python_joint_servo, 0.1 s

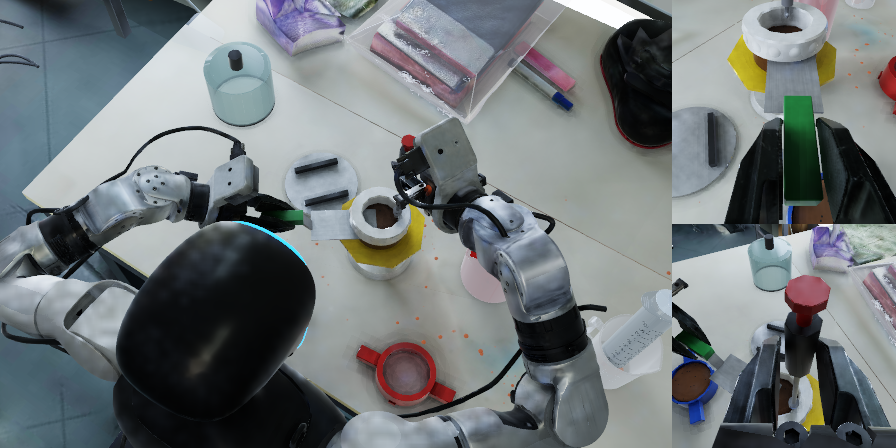R joints -72 -55 24 -13 81 63 15, 330 -11 243, 43 79 -43, 88 -48 0, 17. L joints 3 66 6 -34 -55 28 -35, 250 112 121, 47 -78 -41, -85 -52 1, 16. Camera -79 -151 927, 39 22 -89, 50 -87 0
right.servo_j([-1.259, -0.964, 0.427, -0.230, 1.421, 1.107, 0.256])
right.gripper.move(0.017)
left.servo_j([0.054, 1.160, 0.104, -0.585, -0.955, 0.492, -0.609])
left.gripper.move(0.016)

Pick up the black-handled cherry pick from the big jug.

right.gripper.move(0.000)
left.servo_j([0.208, 1.175, 0.236, -0.561, -0.942, 0.417, -0.706])
left.gripper.move(0.000)
